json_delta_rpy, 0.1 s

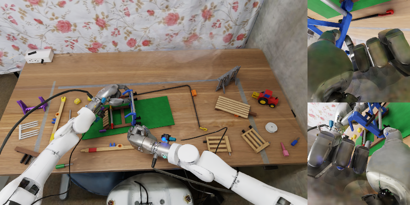R 463 37 72, 96 13 -26, 11 -99 -11, 38, tips -46 -142 241, -45 -189 241, -19 -147 138, 2 -149 134, 22 -157 126. L 630 69 80, 11 -72 -68, 99 13 2, 10, tips -66 160 222, -67 178 223, -35 155 127, -17 158 124, 2 165 116. Camera 33 -8 896, 56 -3 -83, -6 -100 0

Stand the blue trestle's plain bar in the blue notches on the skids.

{"right": {"position": {"x": -0.8, "y": 2.2, "z": -0.7}, "rotation": {"roll": 0.2, "pitch": -0.1, "yaw": 0.1}, "grip": 0.40}, "left": {"position": {"x": 0.1, "y": -0.3, "z": 0.8}, "grip": 0.00}}
